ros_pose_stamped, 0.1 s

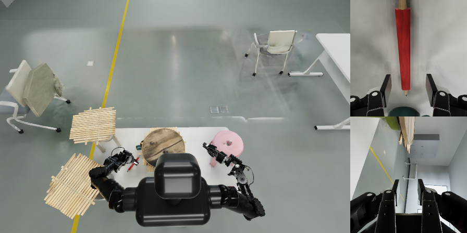R 362 -232 294, 70 70 -14, 9 10 99, 30. L 350 305 22, 23 -15 -96, 57 82 0, 51. Camera -95 5 1431, 52 -3 -85, -2 -100 2
right_pose: {position: {x: 0.3617, y: -0.2317, z: 0.2944}, orientation: {x: 0.285, y: 0.698, z: 0.607, w: 0.252}}
right_gripper: {position: 0.0301}
left_pose: {position: {x: 0.3497, y: 0.3046, z: 0.0222}, orientation: {x: 0.297, y: 0.945, z: -0.039, w: 0.132}}
left_gripper: {position: 0.0509}

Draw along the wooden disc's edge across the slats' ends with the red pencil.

right_gripper: {position: 0.0308}
left_pose: {position: {x: 0.3506, y: 0.3009, z: 0.0131}, orientation: {x: 0.298, y: 0.944, z: -0.042, w: 0.132}}
left_gripper: {position: 0.0474}
